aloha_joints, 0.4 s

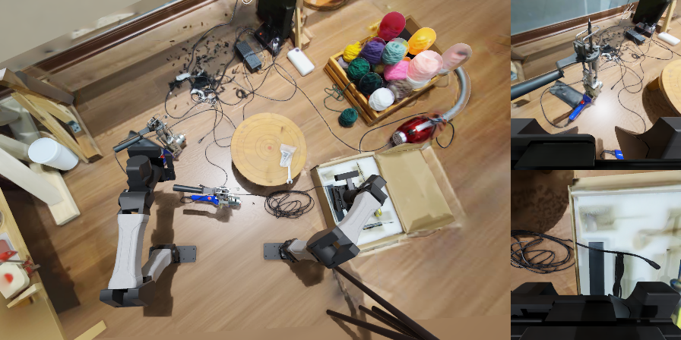R joints -48 98 81 -71 -7 -61, 184 -484 122, 12 6 -99, 21 -98 -3, 51. L joints 0 72 70 -41 0 -1, 334 250 230, 74 0 -67, 1 -100 1, 73. Camera 107 -33 1079, 25 -8 -97, -2 -100 8
[0.000, 1.249, 1.230, -0.719, -0.003, -0.013, 0.99, -0.845, 1.711, 1.418, -1.238, -0.127, -1.058, 0.69]

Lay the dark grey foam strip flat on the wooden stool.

[0.000, 1.249, 1.230, -0.719, -0.003, -0.013, 0.99, -0.836, 1.710, 1.416, -1.226, -0.116, -1.082, 0.68]
